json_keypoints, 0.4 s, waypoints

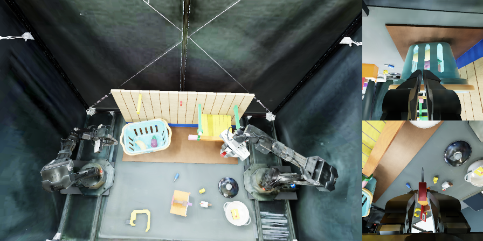R 83 -209 265, -12 23 -97, -75 -66 -6, 13. L 177 362 112, 4 -76 -65, 100 5 -1, 0. Camera -216 12 1228, 44 -1 -90, 2 -100 2
{"right": {"points": [97.1, -236.7, 380.7, 95.0, -198.3, 265.8, 70.1, -220.2, 263.8]}, "left": {"points": [172.9, 453.0, 190.8, 187.4, 362.8, 112.4, 167.4, 361.7, 112.5]}}

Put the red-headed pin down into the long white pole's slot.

{"right": {"points": [144.0, -375.9, 390.8, 122.1, -308.0, 293.8, 103.7, -315.8, 294.6]}, "left": {"points": [173.0, 452.9, 190.9, 187.5, 362.7, 112.5, 167.5, 361.6, 112.6]}}
